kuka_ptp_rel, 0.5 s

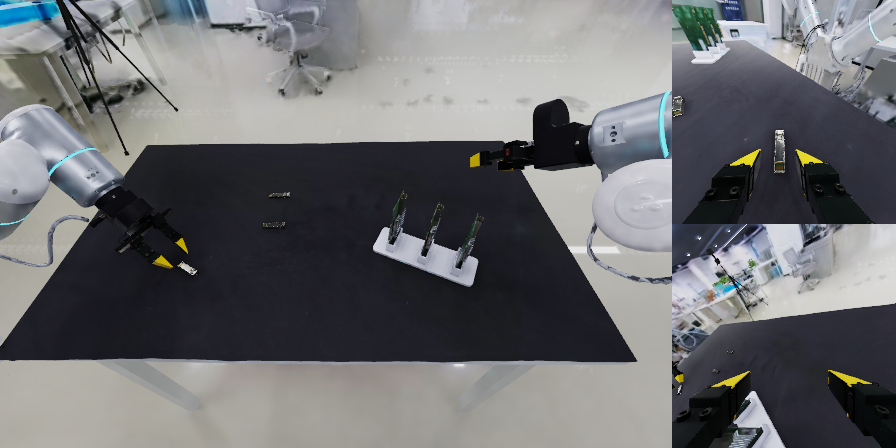R joints 32 -25 -29 123 -13 90 -2, 696 -313 186, 60 48 -64, 29 -87 -38, 85. L joints 43 -40 -28 73 27 -2 126, 617 379 30, -39 -59 -71, -83 55 -1, 38. Camera 195 18 590, 66 -1 -75, -4 -100 -3

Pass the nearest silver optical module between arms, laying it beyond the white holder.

L: PTP_REL {A1 0.30, A2 -0.23, A3 0.16, A4 0.75, A5 0.15, A6 0.96, A7 0.02}
L: GRIP(37.9)
